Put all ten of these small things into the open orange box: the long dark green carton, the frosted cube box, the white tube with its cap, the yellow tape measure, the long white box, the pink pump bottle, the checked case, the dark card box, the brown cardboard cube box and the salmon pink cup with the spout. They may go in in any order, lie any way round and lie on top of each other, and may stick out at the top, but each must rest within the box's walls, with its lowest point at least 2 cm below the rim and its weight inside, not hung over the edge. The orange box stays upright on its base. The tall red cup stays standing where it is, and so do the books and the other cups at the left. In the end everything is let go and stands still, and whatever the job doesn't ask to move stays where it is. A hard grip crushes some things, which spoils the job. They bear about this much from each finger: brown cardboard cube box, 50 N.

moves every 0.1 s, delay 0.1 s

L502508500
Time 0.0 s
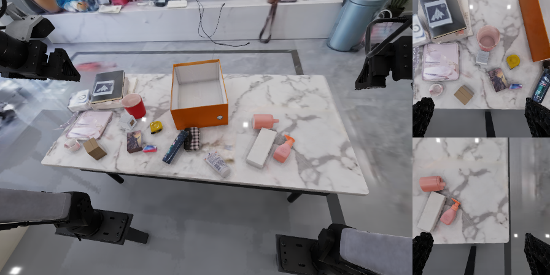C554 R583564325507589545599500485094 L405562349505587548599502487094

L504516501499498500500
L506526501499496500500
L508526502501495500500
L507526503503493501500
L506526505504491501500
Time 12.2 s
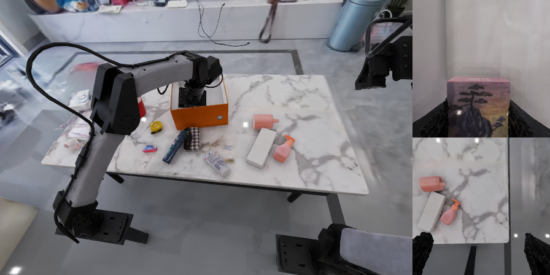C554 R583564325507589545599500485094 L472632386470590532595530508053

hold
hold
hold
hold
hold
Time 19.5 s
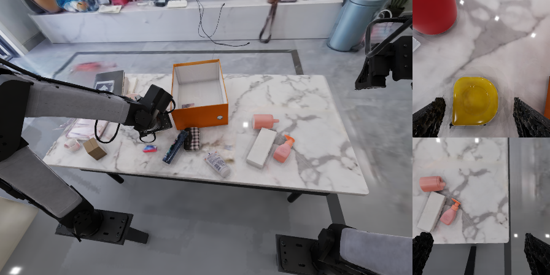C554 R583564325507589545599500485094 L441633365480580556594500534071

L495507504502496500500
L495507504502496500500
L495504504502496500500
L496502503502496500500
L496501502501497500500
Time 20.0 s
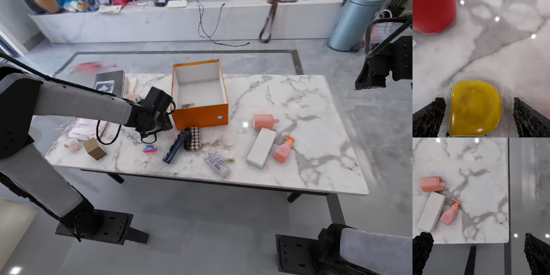C554 R583564325507589545599500485094 L440636366479580556594500535071

L497500502501497500500
L496500501501497501500
L497500501501497501500
L497500501501497501500
L497499501501497501500
L498498501
L499498501
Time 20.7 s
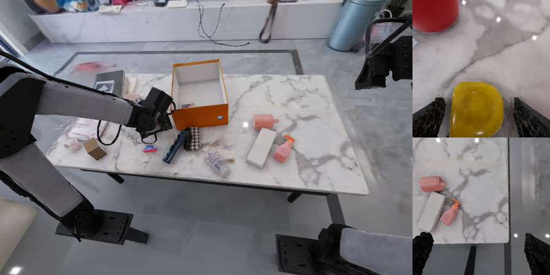C554 R583564325507589545599500485094 L439636366478580556593499537071

hold
hold
hold
hold
hold
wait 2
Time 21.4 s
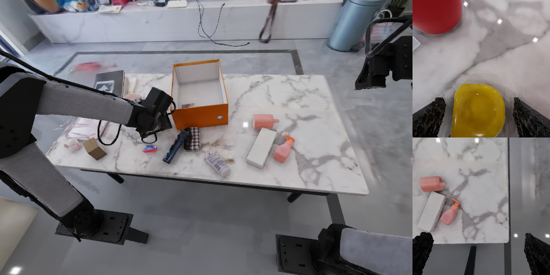C554 R583564325507589545599500485094 L439636367477579557592499538071

hold
hold
hold
hold
hold
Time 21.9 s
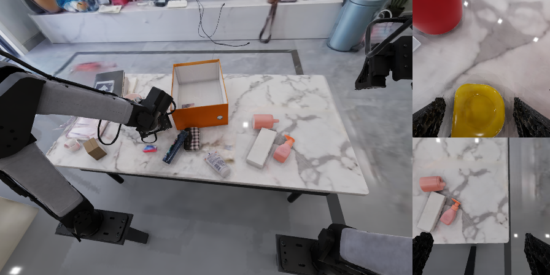C554 R583564325507589545599500485094 L439636367477579557592500538071

L500500500500501499460
L500500500500501499460
L500500500500501499460
L501500500500501499460
L501500500500501499460
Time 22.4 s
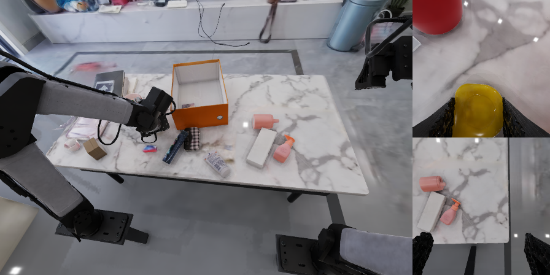C554 R583564325507589545599500485094 L439636367477579557592500538045

L501500500500501499460
L501491500
L501482500
L501470499
L502457500
L503447502
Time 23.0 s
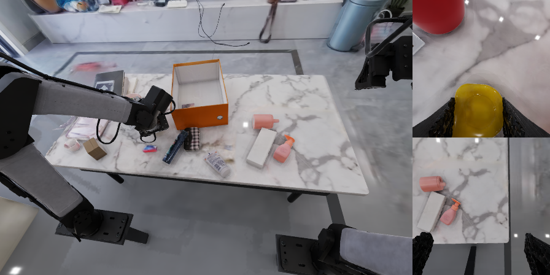C554 R583564325507589545599500485094 L439633366476580555592501538045

L502445501
L502448500
L503451499
L506453502499503501490
L509454504499504501490
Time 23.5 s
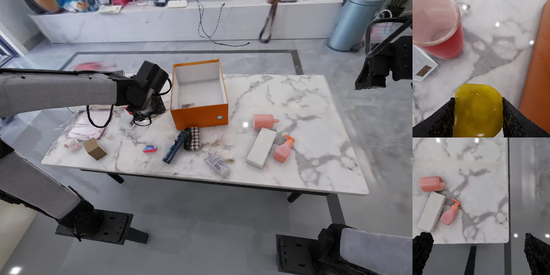C554 R583564325507589545599500485094 L441615370478579558592498538045

L513456508499506501490
L516459512499508501490
L520468516498510501490
L523480518496512503490
L526491521495513504490
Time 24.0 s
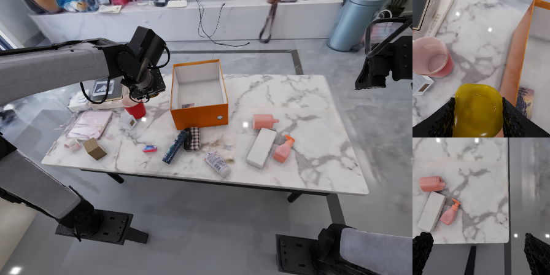C554 R583564325507589545599500485094 L446597377483577562594495533045

L528494523496514503490
L530497525497514502490
L531499527497514502490
L531503529498514502490
L531507529498514501490
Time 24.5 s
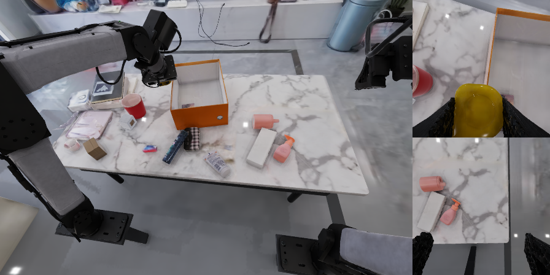C554 R583564325507589545599500485094 L457595389490578562598498519045

L529511529498514501490
L530512530499514500490
L529515531500514500490
L527517532501513500490
L526519533502512499490
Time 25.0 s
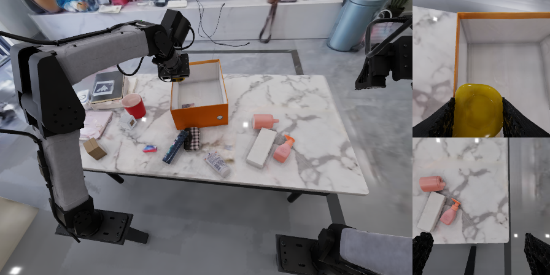C554 R583564325507589545599500485094 L467602399497580560600501504045

L526519535503511498490
L524521535503510497490
L523522534504509497490
L521525532504507497490
L520527531504505497490
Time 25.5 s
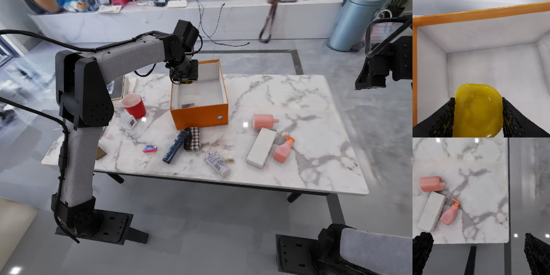C554 R583564325507589545599500485094 L474613409502581558600502493045

L517527529504503496490
L514525526504502496490
L510518522504502496490
L509513520505502496490
L509509519505502496490
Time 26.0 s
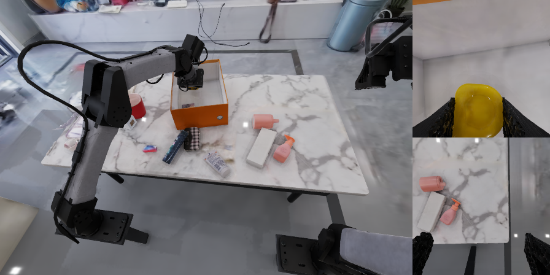C554 R583564325507589545599500485094 L477627416503582558600502491045

L509507517505502496490
L509507516505502496490
L508504513504501497490
L507504513504501497490
L507505513504501497490
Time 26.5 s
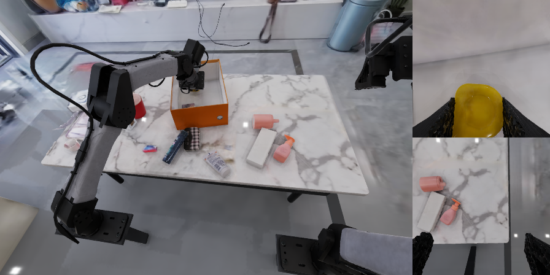C554 R583564325507589545599500485094 L478631418504581559600502491045

L506506512503501497490
L506506513503501497490
L506505513504501497490
L505502511504501497490
L505499510504502497490
